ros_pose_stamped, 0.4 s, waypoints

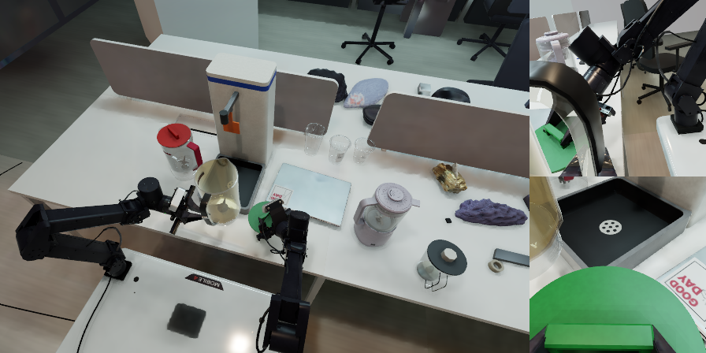R 291 -173 135, 59 67 -45, 74 -67 -2, 64. L 177 3 250, 1 -100 -3, -99 0 -13, 11. Camera -210 -290 1056, 58 15 -80, 27 -96 1
right_pose: {position: {x: 0.2910, y: -0.1727, z: 0.1354}, orientation: {x: -0.778, y: -0.343, z: -0.478, w: 0.221}}
right_gripper: {position: 0.0644}
left_pose: {position: {x: 0.1773, y: 0.0029, z: 0.2503}, orientation: {x: 0.474, y: -0.540, z: 0.525, w: 0.456}}
left_gripper: {position: 0.0111}

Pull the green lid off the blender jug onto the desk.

right_pose: {position: {x: 0.2924, y: -0.1829, z: 0.0833}, orientation: {x: -0.784, y: -0.303, z: -0.506, w: 0.194}}
right_gripper: {position: 0.0230}
left_pose: {position: {x: 0.1772, y: 0.0029, z: 0.2506}, orientation: {x: 0.473, y: -0.540, z: 0.526, w: 0.456}}
left_gripper: {position: 0.0000}
